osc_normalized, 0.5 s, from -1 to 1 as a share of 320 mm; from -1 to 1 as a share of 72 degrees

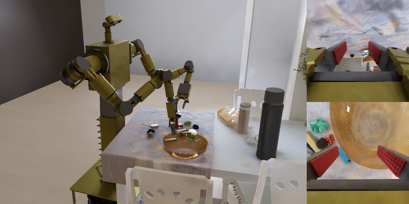R 522 -193 95, 18 -3 -98, 8 -100 4, 83. L 412 310 64, -3 -77 -64, 100 -5 1, 52. Camera 939 -1744 871, -32 88 -34, 94 34 0

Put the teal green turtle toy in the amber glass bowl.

[0.108, 0.391, 0.014, -0.017, -0.169, 0.075, -1.00, 0.000, 0.000, 0.000, 0.000, 0.000, 0.000, -0.26]
